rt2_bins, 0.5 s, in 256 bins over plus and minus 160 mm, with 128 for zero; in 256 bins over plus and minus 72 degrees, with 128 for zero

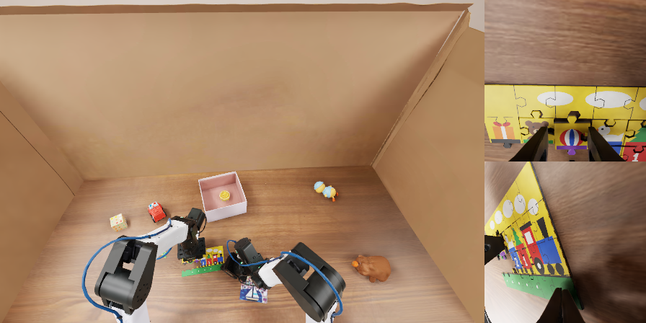R 258 32 14, 26 68 -68, -27 -63 -73, 2. L 302 145 17, -2 0 -100, 13 -99 0, 28. Camera -47 -32 909, 70 -3 -72, -6 -100 -1

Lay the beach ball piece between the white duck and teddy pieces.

0 128 128 128 128 128 128 247 131 132 144 125 129 128 182
